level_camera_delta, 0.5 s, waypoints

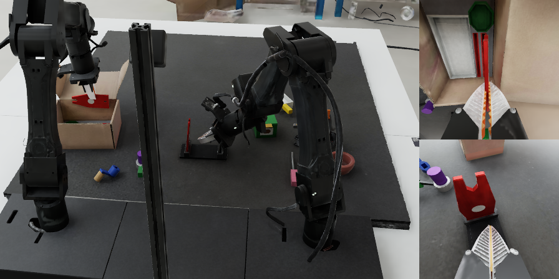R -16 770 1066, -73 63 26, 33 0 94, 0. L -323 697 1172, 9 99 10, -2 -10 100, 4. Camera 813, 0 59 81, 100 0 0

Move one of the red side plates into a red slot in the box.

R500498499500499500500 L506493495500501496496
